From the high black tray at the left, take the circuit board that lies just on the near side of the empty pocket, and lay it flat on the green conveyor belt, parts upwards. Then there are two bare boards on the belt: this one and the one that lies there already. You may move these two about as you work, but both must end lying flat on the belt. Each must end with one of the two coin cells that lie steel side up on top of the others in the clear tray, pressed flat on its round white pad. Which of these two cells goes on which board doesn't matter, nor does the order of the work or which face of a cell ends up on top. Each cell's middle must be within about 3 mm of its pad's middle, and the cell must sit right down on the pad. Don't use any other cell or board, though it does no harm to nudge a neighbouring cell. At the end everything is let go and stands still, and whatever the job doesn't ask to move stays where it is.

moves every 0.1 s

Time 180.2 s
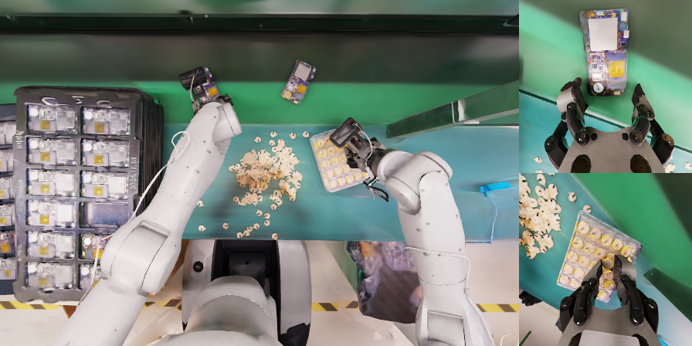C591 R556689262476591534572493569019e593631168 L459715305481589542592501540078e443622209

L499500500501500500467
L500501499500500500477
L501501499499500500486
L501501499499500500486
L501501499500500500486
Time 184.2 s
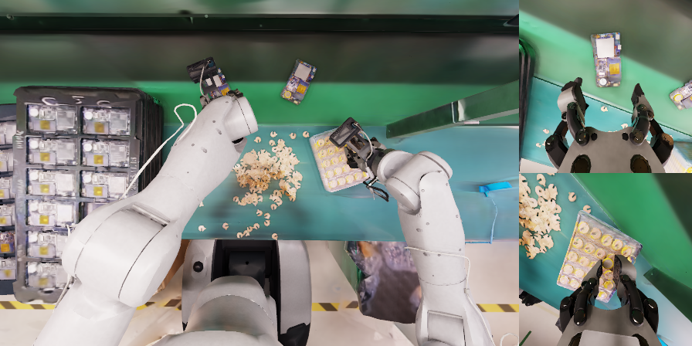C591 R556689262476591534572493569019e593631168 L469698305481589542592501539082e454586222

L505501509501503499500e498510499
L505501512501504499500e497514499
L506501515501504499500e497518498
L506501515502504500500e497522496
L505501515502504500500e496524495
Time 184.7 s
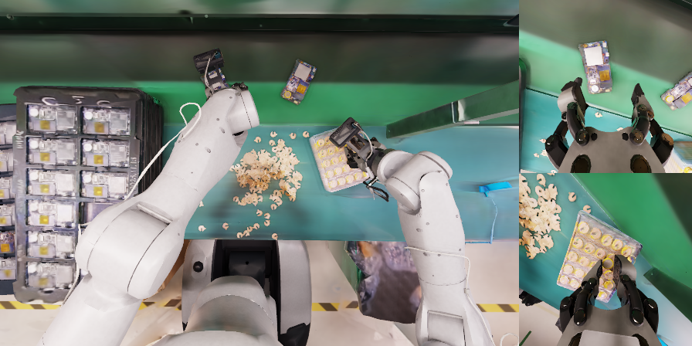C591 R556689262476591534572493569019e593631168 L473698310485588544594500533082e453592221

L505500513502505500500e495525494
L503499513502505501500e495527492
L503498511502505501500e495531489
L501497509502505502500e495532487
L499494506502505504500e494536484
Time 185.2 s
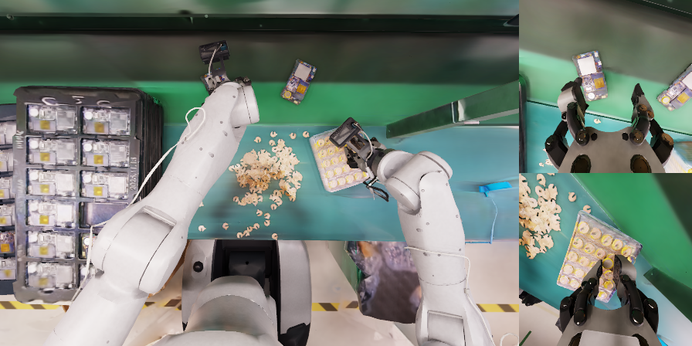C591 R556689262476591534572493569019e593631168 L475698316488587548597500524082e452602218

L497492504503504504500e492543479
L494489501503504505500e489555472
L487483501505504508500e480573465
L488480497505503507500e470591457
L491481488505505507500e464604449
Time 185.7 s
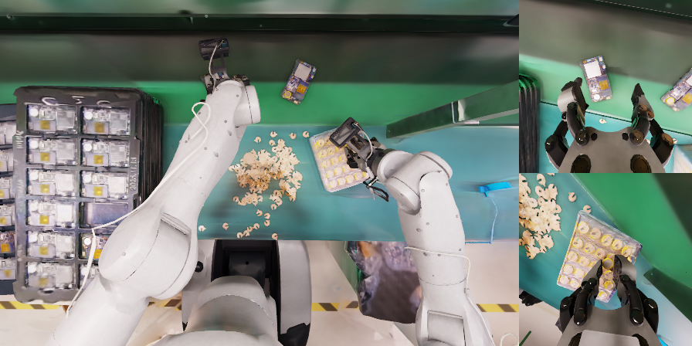C591 R556689262476591534572493569019e593631168 L473694317484586549598506521082e457599217

L491479477505504505500e461611442
L489474474507506506500e458617434
L486473462507504504500e456623426
L482467452507503504500e454629417
L478461443507502505500e452635408
L474455434508501506500e451640400
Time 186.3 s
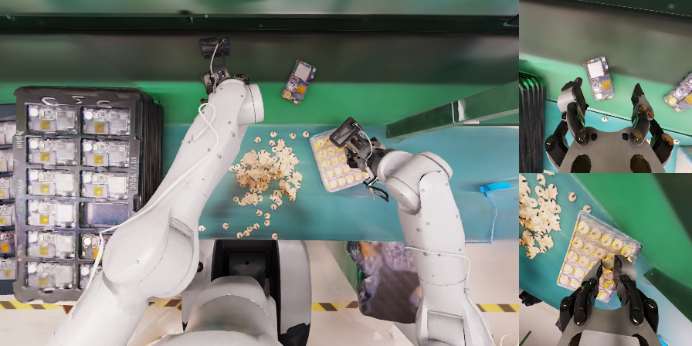C591 R556689262476591534572493569019e593631168 L473693315479586547597513520082e456603215

L470449426508500506500e450644393
L465443427513495501500e460637384
L454436432516489498500e480618380
L447434441517485496500e500595382
L439439453515481496500e515571393
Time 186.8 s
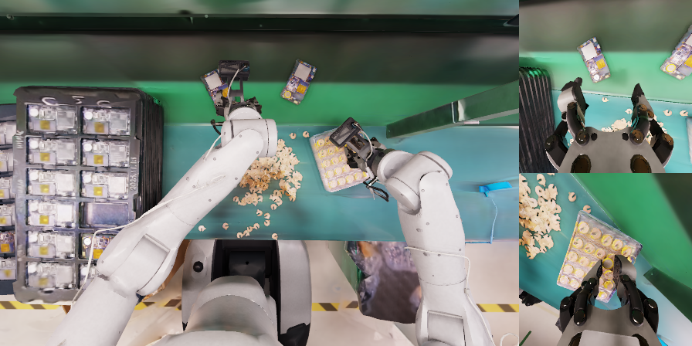C591 R556689262476591534572493569019e593631168 L481686300483583552598516507082e440628204

L430453465511479498500e521548413
L428473474505479500500e516529438
L449494481500486500500e507513467
L485502492499495499500
hold
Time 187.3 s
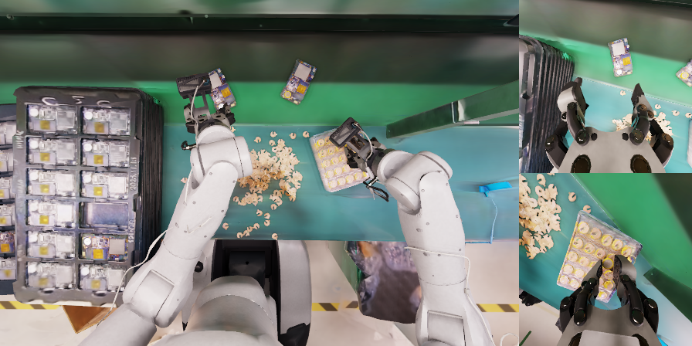C591 R556689262476591534572493569019e593631168 L463676292474580554596514526082e444639184

hold
hold
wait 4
R493500502 L491497494501503500466
R487500504500502500490 L482494488502506499466
R479499506 L473493482503508498476
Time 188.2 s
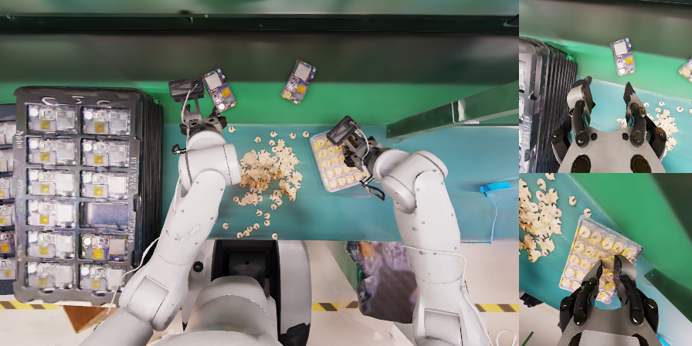C591 R554689263477591534574493567019e591632169 L458674290478579557597513520051e440641180

R476499507501502501490 L471492480503509498494
R477499507 L472492481503508499500
R477499506500501501490 L471492482503508498500
R476499507500502501490 L470491481503509498500
R477499507 L470491481503507498500
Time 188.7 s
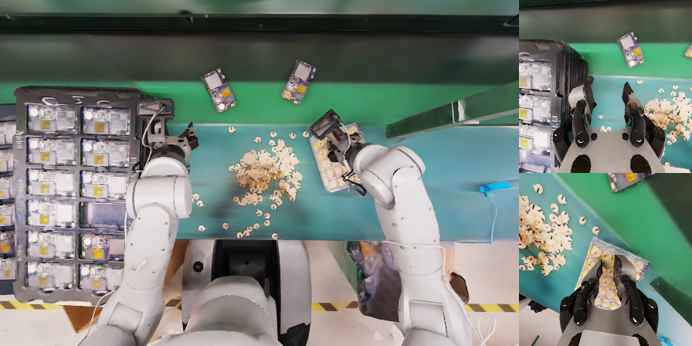C591 R544689266478591536576493565019e586635173 L447670281489577562599509506048e427646168

R477499507500501501490e493502511 L471491481503508498500
R477499507500502501490e493501512 L470491480503509498500e479501469
R479500507 L469492481503507499500e481499471
R479501506500502500490 L471492481502507498500
R478500507 L470491480502509498500
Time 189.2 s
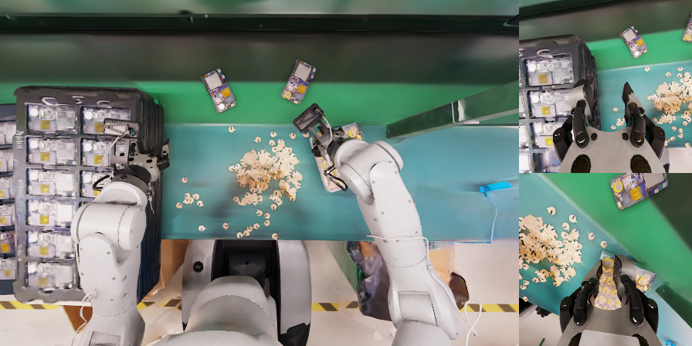C591 R533688270479591537578493562019e581637178 L434665271504575567599504489048e414646152

R477500506500502501490 L470491481502508499500
R478500507 L470493479501508500500
R477500507500502501490e492500513 L471493476501510500500
R478500506e493499513 L472494477501509500500
R479500507500501500490 L474495475499510501500
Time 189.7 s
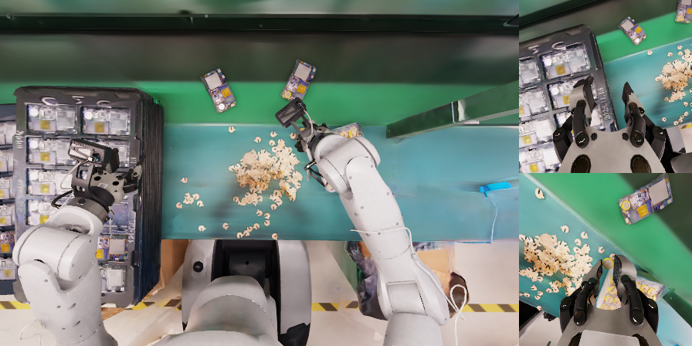C591 R522688273479590538581494559019e576638183 L422661260517573566596502472048e402641140

R478501507500502501490 L475496472498511502500e468481475
R477500506500502501490 L475497473498510502500e468478475
R477501506500502501490 L477499472498511504500
R476501507500502501490e488499514 L479500469497512505500
R478502506e491497514 L483500472497511504500
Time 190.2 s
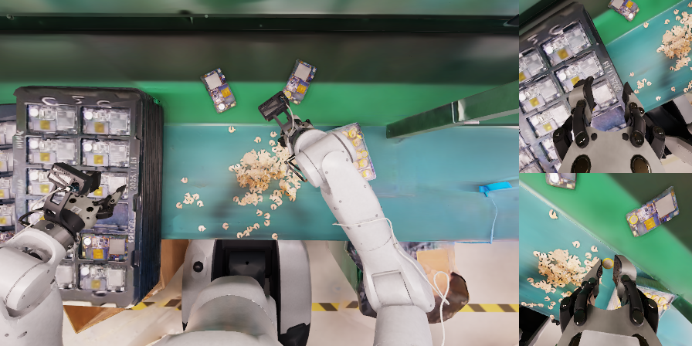C591 R512688276479590539583495555019e569640188 L412661245527577558588505453048e390632128

R478502507500501500490 L484501472497511505500
R475503508500502500490 L485502468497513506500e481472477
R478502506 L488502475498510505500e483475481
R476503507500502501490 L489504473497511506500
R473505509 L490505468496515507500
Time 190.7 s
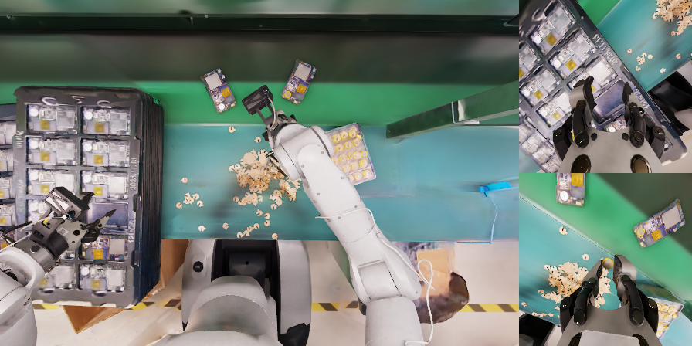C591 R501690280481590540585495552018e562640193 L406663230531582548575510435048e383621119

R479504505 L493503479498509505500
R479505505500501500490 L494504481498510504500e487475489
R476507508500503500490 L495505474497515505500e483468487
R467509508e476496514 L492509469496517507500
R468509509500502501490e476495514 L495509472496517507500
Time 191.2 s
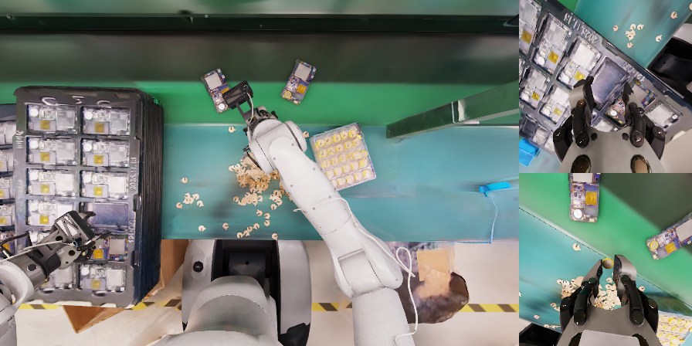C591 R489693284482590540587496549018e552639198 L404666217533587536555513418048e377609114

R470511509 L498510475496517506500e479464497
R469511509500502500490 L500510478497517505500e467448502
R470512509 L500513476495518506500
R471511508500501501490 L502512478495517506500
R481508504 L502507486497511503500e482472511
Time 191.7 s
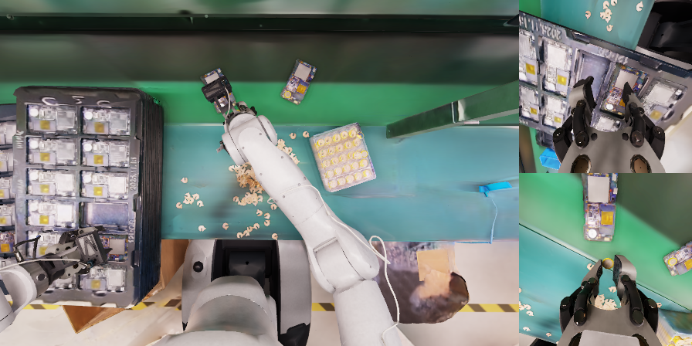C591 R476699288482589541589497546018e539636203 L404671206532592523529513405048e367592115

R484507503499501500490 L503506488497509503500e486477511
R485507505 L502507488497510503500
R484505504500501500490 L504506490498509502500
R487504503 L504505491498507502500e490483510
R492503502 L503503493498505501500e489480511
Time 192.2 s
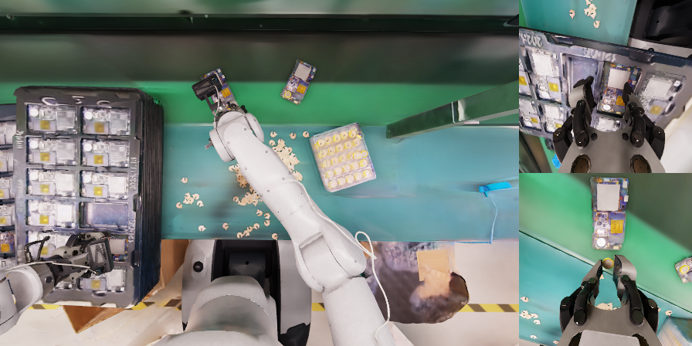C591 R469701290483590541589497545018e532633205 L404674201530594516515511402048e362585119

R493503502 L503502493499505501500
R494503502 L502503494499504501500
R493503501 L503502495499504500500e496492506
R494502501500501500490 L503502495499504500500e495491507
R494502501 L502502495499504501500
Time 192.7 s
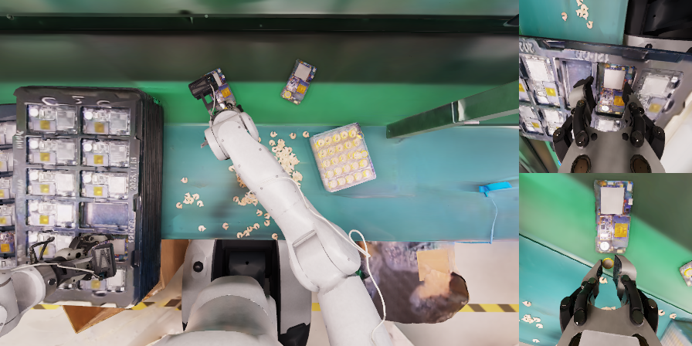C591 R467702291483590541590497544018e529632206 L404675199530595513509511401048e360580122

R494502502 L502502495499504501500
R495502502 L503502496499503501500
R497501501 L503501497
L503500498
L503500499
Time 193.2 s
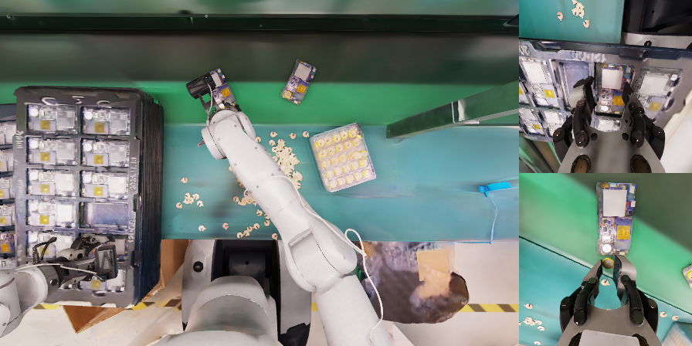C591 R465703291483590541590497544018e527631207 L404675198528595511506510401048e360580123

L502500499
L502500499
L502500499
L502500499
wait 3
R499501502
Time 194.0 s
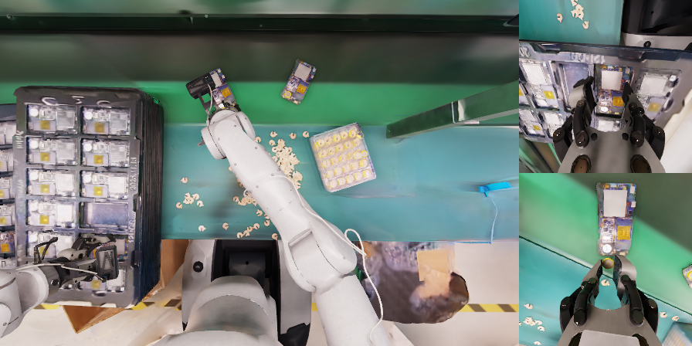C591 R465703291483590541590497544018e527631207 L405675198529595511506510401048e359580123

R498502504501500500490
R498502504
R498502503
R498502504501500501490
R498502504
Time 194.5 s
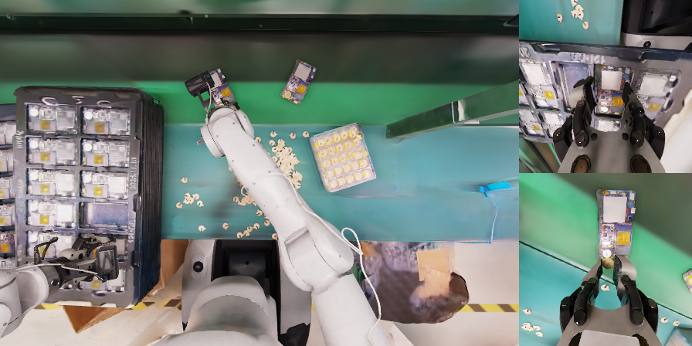C591 R464704294482589543590497544018e525629208 L405675198529595511506510401048e359580123

R498503504
R497503505501500500490
R497501504
R498503502
R499505503
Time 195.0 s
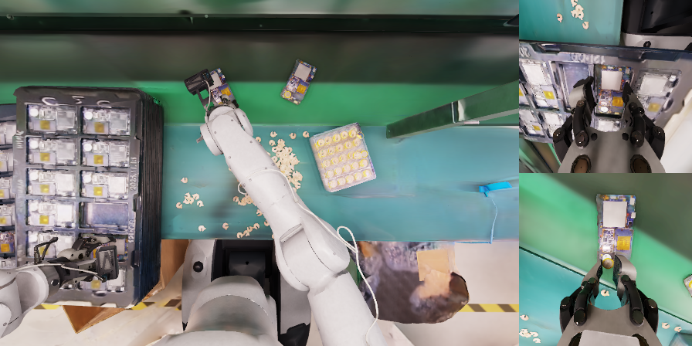C591 R463706296482588544590496544018e522626209 L405675198529595511506510401048e359580123

R499504502
R499504500
R499505500
R500506499
R500504500
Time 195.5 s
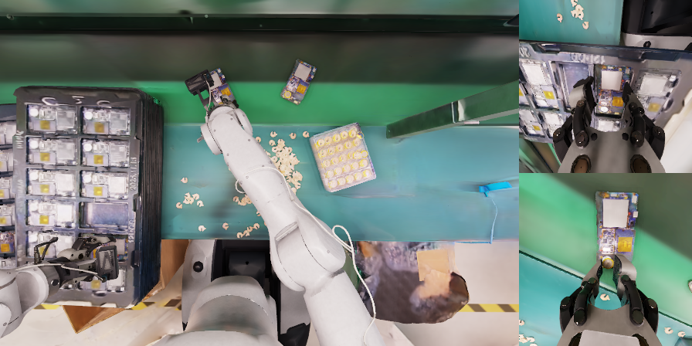C591 R463708296482588544590496544018e520624210 L405675198529595511506510401048e359580123

R500502500
R500501500e504500502
R500502499
R504503501
R504504500
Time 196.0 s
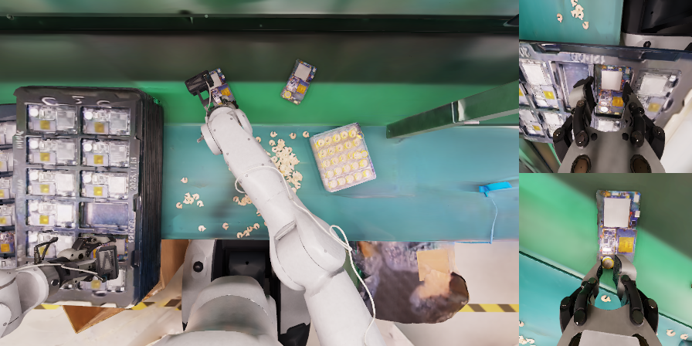C591 R463709296482588544590497544018e519623211 L405675198529595511506510401048e359580123

R502503499e504503499
R501502499
R502503499
R502503499
R503504498
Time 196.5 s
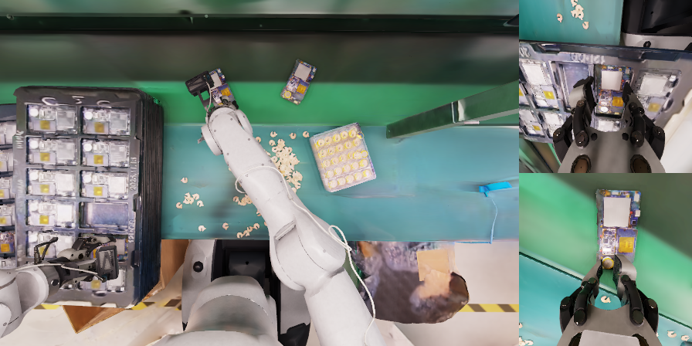C591 R463710296482588544590497544018e519623211 L405675198529595511506510401048e359580123

R502504498
R502505498
R502506498
R502505498
R502504499e502501500
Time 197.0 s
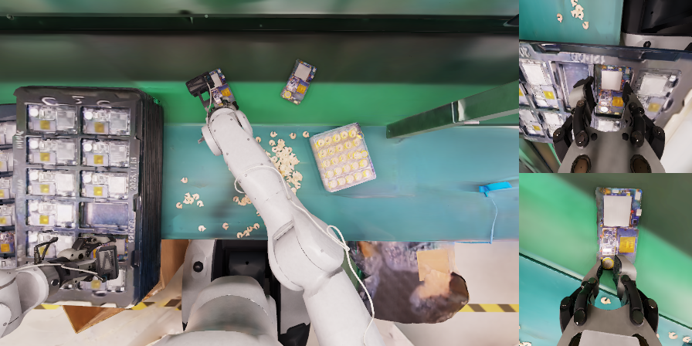C591 R463711295482588544590496544018e519622211 L405675198529595511506510401048e359580123

R500500500
hold
hold
hold
R500501500500500500514
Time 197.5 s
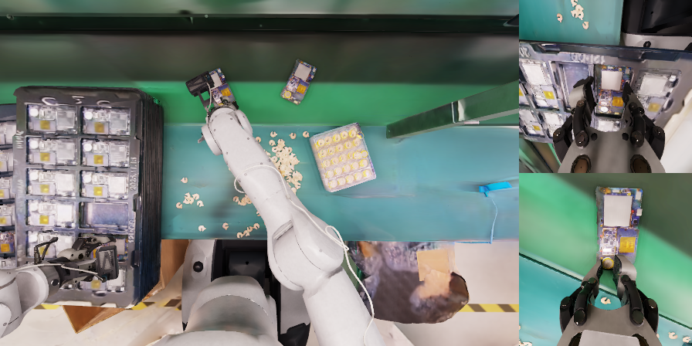C591 R463711296482588544590497544018e518622211 L405675198529595511506510401048e359580123

R500501500500500500506
hold
R502501500
hold
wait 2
R501498499
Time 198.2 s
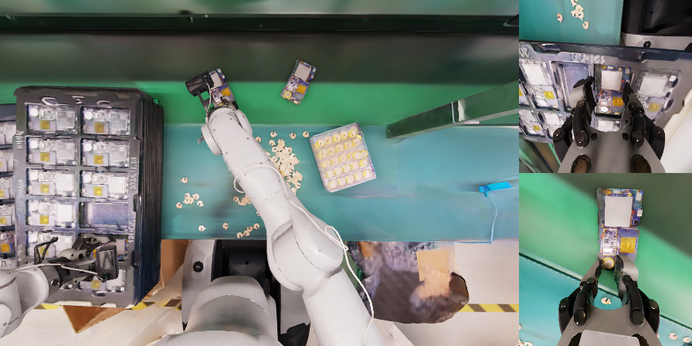C591 R463710296482588544590497544024e518622211 L405675198529595511506510401048e359580123

R501496499
R501494499
R500494498
R500495497
R499498498500500501476
